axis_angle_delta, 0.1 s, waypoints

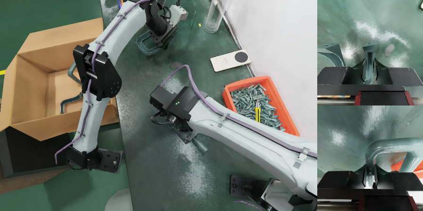R 142 -49 68, -5 -8 -100, 75 -66 1, 22. L 528 108 64, 29 -35 -89, -73 -68 3, 23. Camera 86 14 610, 27 13 -95, 17 -98 -8

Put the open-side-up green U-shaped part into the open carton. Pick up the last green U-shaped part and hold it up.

right position: 0.4 0.3 2.0; rotation: 0.77 -0.64 -0.02 0.8; gripper: 0.0
left position: 0.2 1.0 1.4; rotation: -0.10 -0.98 0.15 2.8; gripper: 0.0
